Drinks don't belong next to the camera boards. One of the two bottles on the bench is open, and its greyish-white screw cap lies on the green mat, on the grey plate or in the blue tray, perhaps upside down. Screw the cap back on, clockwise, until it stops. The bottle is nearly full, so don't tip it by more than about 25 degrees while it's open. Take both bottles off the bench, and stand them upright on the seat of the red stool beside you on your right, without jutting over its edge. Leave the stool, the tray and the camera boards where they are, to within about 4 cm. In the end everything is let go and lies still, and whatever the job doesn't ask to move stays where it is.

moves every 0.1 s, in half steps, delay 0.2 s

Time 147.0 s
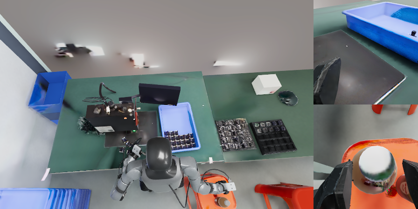C562 R624828254567574508512500401051e559760253 L481780323559510580581500441079e444755245

R503454504
R507436509
R513422522
R521416533506500499500
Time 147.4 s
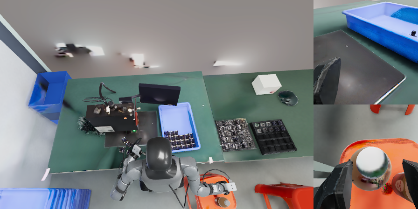C562 R624822253567574507513498401051e557758249 L481780323559510580581500441079e444755245

R520428526
R517442524
R514464514
R509478505
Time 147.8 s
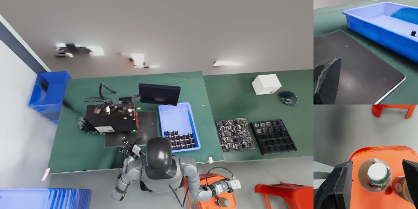C562 R627811257566574508513499401051e556755244 L481780323559510580581500441079e444755245

R508486497
R507488495
R507490495
R507490495
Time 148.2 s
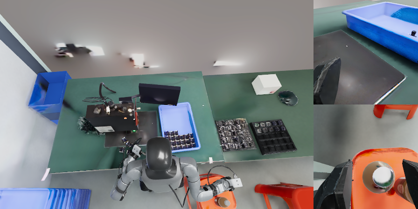C562 R627810258566575508513499401051e557754243 L481780323559510580581500441079e444755245

R506492497
R504494497
R502496500
hold
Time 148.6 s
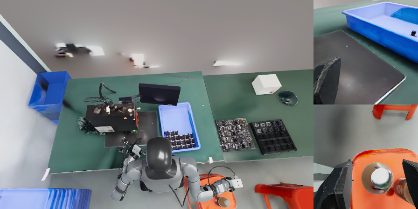C562 R627809258567574508512500401051e557754243 L481780323559510580581500441079e444755245

hold
hold
hold
hold
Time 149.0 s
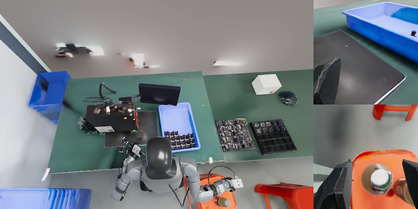C562 R628809258567574508512500401051e557754243 L481780323559510580581500441079e444755245

hold
hold
hold
hold
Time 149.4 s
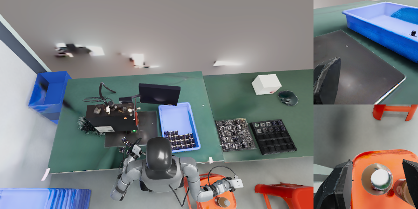C562 R628808258567574508512500401051e557754243 L481780323559510580581500441079e444755245

hold
hold
hold
hold
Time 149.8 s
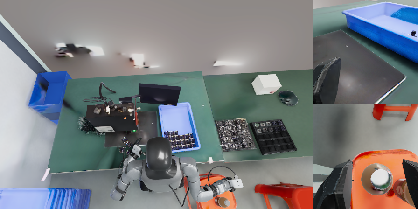C562 R628809258567574508512500401051e557754243 L481780323559510580581500441079e444755245

hold
hold
hold
hold
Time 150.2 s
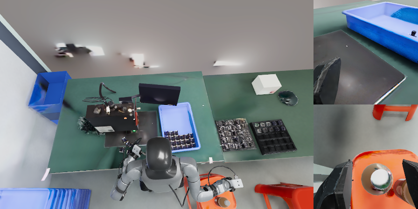C562 R628809258567574508512500401051e557754243 L481780323559510580581500441079e444755245

done
